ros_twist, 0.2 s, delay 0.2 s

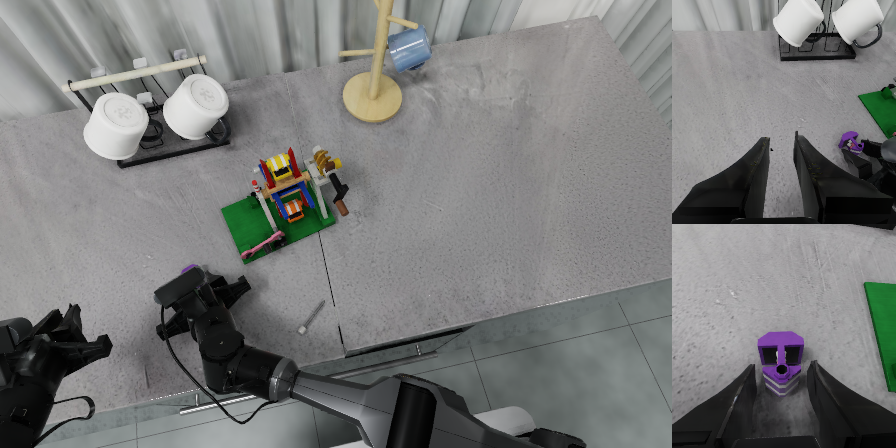R 392 202 18, 72 30 -62, 38 -92 0, 40. L 327 338 179, 82 0 -57, 0 -100 1, 18. Camera 141 -2 759, 39 -7 -92, -20 -98 -1

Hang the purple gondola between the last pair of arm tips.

right_twist: {linear: {x: 0.000, y: 0.000, z: 0.000}, angular: {x: 0.00, y: 0.00, z: 0.00}}
right_gripper: {position: 0.000}
left_twist: {linear: {x: 0.000, y: 0.000, z: 0.000}, angular: {x: 0.00, y: 0.00, z: 0.00}}
left_gripper: {position: 0.018}
